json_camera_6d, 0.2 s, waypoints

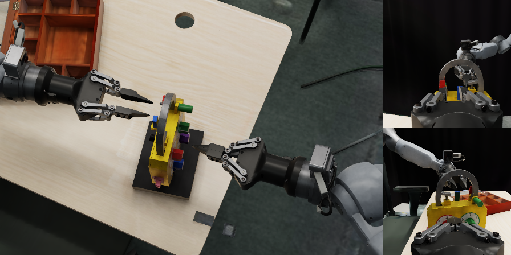R 9 36 896, -91 -25 33, 37 -85 37, 0. L -82 -35 890, 98 22 -2, -21 90 -39, 25. Camera 1015, 0 -39 -92
{"right": {"position": [0.009, 0.036, 0.896], "rotation": [-0.191, -0.460, -0.867, 0.371, -0.852, 0.370], "gripper": 0.000}, "left": {"position": [-0.082, -0.035, 0.890], "rotation": [0.072, -0.386, -0.920, -0.208, 0.896, -0.392], "gripper": 0.025}}

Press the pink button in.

{"right": {"position": [0.004, 0.050, 0.894], "rotation": [-0.181, -0.463, -0.868, 0.386, -0.845, 0.371], "gripper": 0.000}, "left": {"position": [-0.082, -0.027, 0.880], "rotation": [0.096, -0.376, -0.922, -0.217, 0.896, -0.388], "gripper": 0.022}}
